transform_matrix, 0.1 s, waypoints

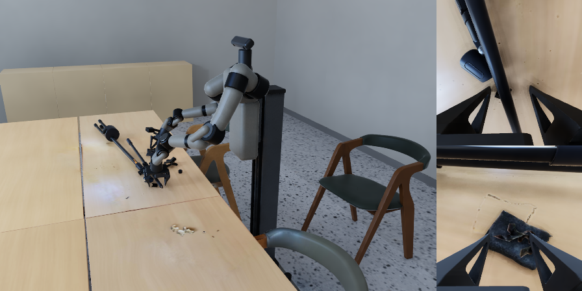R 377 -526 31, 56 14 -82, 26 -97 1, 75. L 441 -85 14, -2 -23 -97, -100 8 0, 73. Base. Camera 705 1616 832, -30 -89 -34, -95 32 0
right matrix: 0.789 0.258 0.557 0.377 0.218 -0.966 0.139 -0.526 0.574 0.012 -0.819 0.031; gripper: 0.075
left matrix: -0.083 -0.996 -0.017 0.441 -0.970 0.085 -0.228 -0.085 0.229 -0.003 -0.973 0.014; gripper: 0.073
base: 0.000 0.000 0.000

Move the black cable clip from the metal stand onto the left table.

right matrix: 0.791 0.265 0.551 0.377 0.218 -0.964 0.150 -0.528 0.571 0.001 -0.821 0.038
left matrix: -0.082 -0.996 -0.026 0.441 -0.972 0.086 -0.219 -0.085 0.221 0.008 -0.975 0.014; gripper: 0.067
